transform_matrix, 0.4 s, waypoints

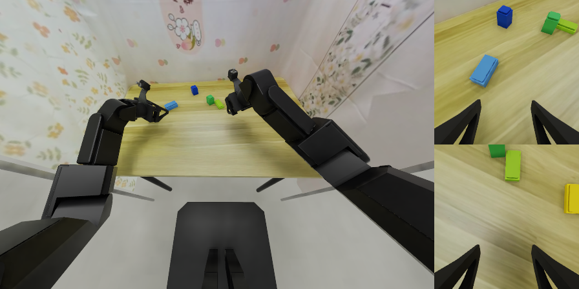R 602 -50 106, 38 22 -90, 50 -87 0, 60. L 631 277 73, 67 -42 -62, -53 -85 0, 60. Base. Camera 220 24 466, 50 0 -86, 0 -100 0
right matrix: 0.779 0.499 0.379 0.602 0.448 -0.867 0.220 -0.050 0.438 -0.002 -0.899 0.106; gripper: 0.060
left matrix: 0.525 -0.528 0.668 0.631 -0.323 -0.849 -0.418 0.277 0.788 0.004 -0.616 0.073; gripper: 0.060
base: 0.000 0.000 0.000

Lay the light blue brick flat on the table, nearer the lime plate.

right matrix: 0.784 0.497 0.371 0.603 0.443 -0.868 0.226 -0.051 0.434 -0.013 -0.901 0.106; gripper: 0.059
left matrix: 0.523 -0.525 0.671 0.631 -0.317 -0.851 -0.419 0.277 0.791 0.007 -0.611 0.072
base: 0.020 -0.004 0.000
